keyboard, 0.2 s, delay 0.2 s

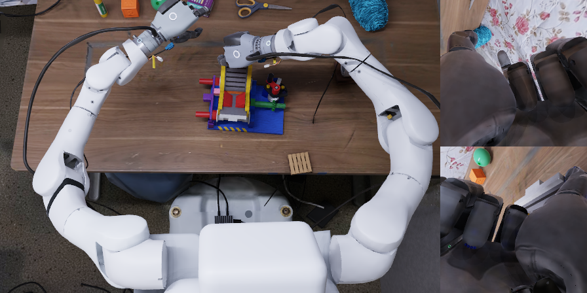R 58 1073 614, 5 76 65, 100 1 -8, 76, tips -67 -126 232, -67 -217 231, -25 -142 130, -7 -151 124, 12 -154 121. L -51 1017 687, 36 74 56, 39 -67 63, 36, tips -55 143 227, -55 188 228, -20 146 129, -1 148 123, 18 153 118. Camera 1279, 0 96 29, 100 0 0

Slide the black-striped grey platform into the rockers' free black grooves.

R> x43 L> z2
